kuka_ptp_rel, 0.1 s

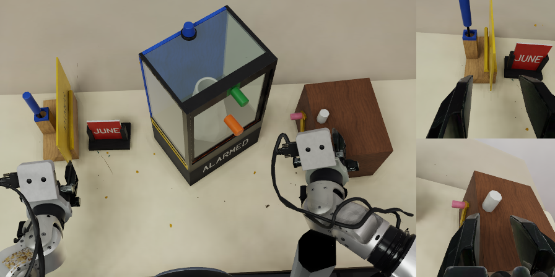R joints -38 -77 35 -32 78 28 -56, 347 -224 147, 92 -20 -35, -5 -91 40, 27. L joints -9 57 12 -38 -86 47 50, 313 226 129, 91 8 -41, 9 -100 1, 40. Camera -9 2 875, 44 -4 -90, -5 -100 1

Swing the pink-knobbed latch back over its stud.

R: PTP_REL {A1 -1.97, A2 0.65, A3 1.83, A4 -0.64, A5 -1.62, A6 3.53, A7 -0.01}
R: GRIP(28.3)
L: GRIP(40.4)
